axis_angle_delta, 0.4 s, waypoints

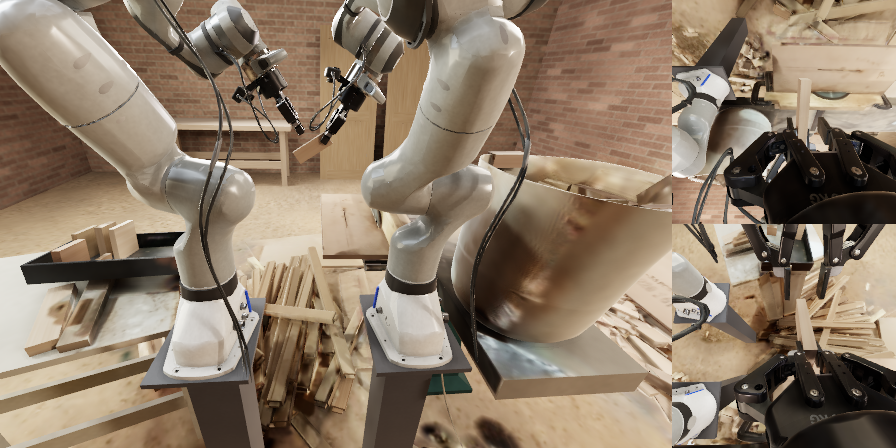R 369 -40 368, 0 53 -84, 100 0 -1, 17. L 365 34 395, -1 -53 -85, 100 0 -1, 38. Camera -531 2 533, 89 -8 -45, -8 -100 3

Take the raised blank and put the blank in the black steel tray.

right position: 0.0 0.4 0.3; rotation: 0.68 -0.18 0.71 0.3; gripper: 0.0
left position: 0.1 -0.1 0.2; rotation: -0.67 -0.41 -0.62 0.5
